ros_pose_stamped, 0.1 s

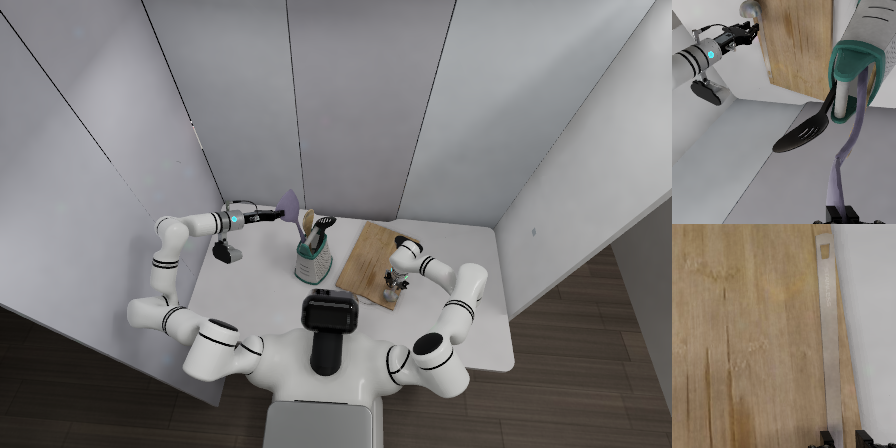R 379 -227 58, 12 -5 -99, -42 -91 -1, 23. L 435 174 409, 54 -69 -48, 44 72 -53, 5. Camera -186 -24 1324, 54 2 -84, 7 -100 2
right_pose: {position: {x: 0.3792, y: -0.2273, z: 0.0577}, orientation: {x: 0.974, y: -0.215, z: 0.064, w: 0.011}}
right_gripper: {position: 0.0231}
left_pose: {position: {x: 0.4348, y: 0.1742, z: 0.4089}, orientation: {x: 0.109, y: 0.854, z: -0.356, w: 0.363}}
left_gripper: {position: 0.0055}

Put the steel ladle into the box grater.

right_pose: {position: {x: 0.3806, y: -0.2276, z: 0.0511}, orientation: {x: 0.974, y: -0.215, z: 0.065, w: 0.012}}
right_gripper: {position: 0.0221}
left_pose: {position: {x: 0.4303, y: 0.1668, z: 0.3911}, orientation: {x: 0.110, y: 0.855, z: -0.347, w: 0.369}}
left_gripper: {position: 0.0000}
